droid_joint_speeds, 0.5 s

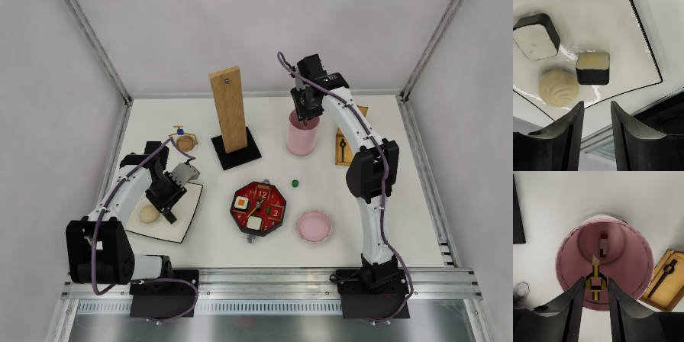R joints 19 129 129 -60 0 0, 492 -128 175, 49 16 -85, 33 -95 1, 21. L joints -2 78 54 -62 3 44, 208 314 99, 5 -6 -100, -71 -70 1, 27. Camera -160 2 970, 49 3 -87, 0 -100 -3

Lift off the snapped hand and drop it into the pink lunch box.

[0.00, -0.01, -0.01, 0.02, 0.01, 0.00, 1.00, 0.00, 0.00, 0.00, 0.00, 0.00, 0.00, 0.68]
